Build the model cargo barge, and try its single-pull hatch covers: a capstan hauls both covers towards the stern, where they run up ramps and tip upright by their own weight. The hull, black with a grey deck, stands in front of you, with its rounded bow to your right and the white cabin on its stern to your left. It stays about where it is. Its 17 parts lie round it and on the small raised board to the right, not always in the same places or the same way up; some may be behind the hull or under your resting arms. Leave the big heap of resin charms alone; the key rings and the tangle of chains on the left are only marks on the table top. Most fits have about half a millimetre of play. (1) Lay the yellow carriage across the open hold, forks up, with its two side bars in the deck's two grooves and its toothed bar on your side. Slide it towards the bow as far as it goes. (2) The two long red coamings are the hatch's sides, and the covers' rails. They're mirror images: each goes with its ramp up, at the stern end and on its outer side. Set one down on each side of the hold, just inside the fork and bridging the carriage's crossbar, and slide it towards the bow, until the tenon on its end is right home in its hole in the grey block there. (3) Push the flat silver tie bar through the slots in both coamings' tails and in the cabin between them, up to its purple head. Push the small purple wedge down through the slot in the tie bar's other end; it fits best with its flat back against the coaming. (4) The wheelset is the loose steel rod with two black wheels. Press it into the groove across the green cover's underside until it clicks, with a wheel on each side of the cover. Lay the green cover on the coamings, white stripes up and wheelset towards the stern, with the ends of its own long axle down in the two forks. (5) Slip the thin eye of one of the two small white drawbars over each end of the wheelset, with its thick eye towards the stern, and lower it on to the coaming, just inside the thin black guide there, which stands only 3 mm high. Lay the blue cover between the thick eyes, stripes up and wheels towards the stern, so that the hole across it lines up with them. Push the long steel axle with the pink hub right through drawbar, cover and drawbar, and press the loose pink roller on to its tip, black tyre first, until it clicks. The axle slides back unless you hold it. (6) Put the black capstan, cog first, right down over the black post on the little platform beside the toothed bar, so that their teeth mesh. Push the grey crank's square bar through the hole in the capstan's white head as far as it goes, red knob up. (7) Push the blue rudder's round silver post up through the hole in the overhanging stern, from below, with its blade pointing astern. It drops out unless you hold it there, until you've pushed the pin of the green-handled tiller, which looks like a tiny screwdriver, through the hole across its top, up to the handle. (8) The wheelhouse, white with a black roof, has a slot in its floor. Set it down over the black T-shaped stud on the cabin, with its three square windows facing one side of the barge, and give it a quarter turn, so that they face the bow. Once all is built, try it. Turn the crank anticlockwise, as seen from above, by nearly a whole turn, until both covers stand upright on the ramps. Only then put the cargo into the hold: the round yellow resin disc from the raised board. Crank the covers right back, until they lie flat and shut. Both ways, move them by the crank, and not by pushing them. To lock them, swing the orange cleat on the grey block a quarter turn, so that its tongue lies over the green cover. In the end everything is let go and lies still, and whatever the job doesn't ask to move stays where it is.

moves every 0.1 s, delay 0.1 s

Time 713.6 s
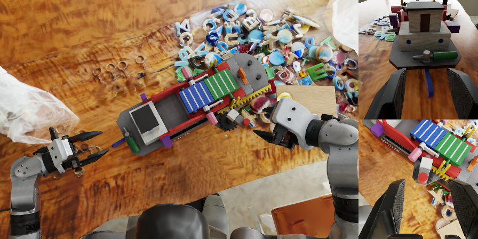C576 R544663289434567534544497590044e577643231 L459686282589521540541502409041e423683217

R499506501
R499506501499500500500
R498506501
R498506501
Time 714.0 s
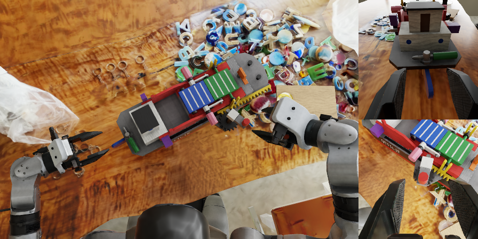C576 R543664289433566534544499590044e578643231 L459686282589521540541502409041e423683217

R498505501500500500500
R499505501
R499504501
R499503500
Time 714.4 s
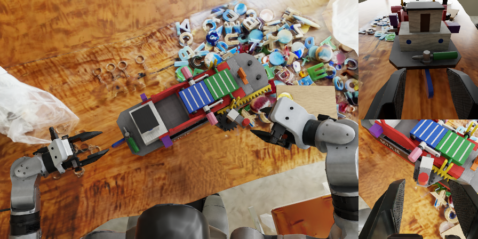C576 R543665289433566534544499590044e578643231 L459686282589521540541502409041e423683217

R499502500
hold
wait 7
R500503501500500500492
R498505501500500500492
